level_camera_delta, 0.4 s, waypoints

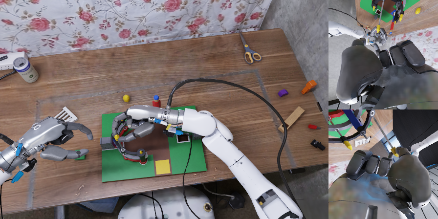R -150 786 301, -66 51 -55, 65 2 -76, 12, tips -62 -154 222, -61 -175 225, -24 -140 128, -9 -151 127, 10 -155 115. L -220 711 250, 73 68 -7, 19 -11 98, 28, tips -67 154 208, -66 190 208, -31 151 116, -11 156 108, 6 158 101. Camera 1037, 0 89 45, 100 0 0

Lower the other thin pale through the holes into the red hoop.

R501514499500500500488i500500500 L500500500500500500502t500501500r500500500l500500500
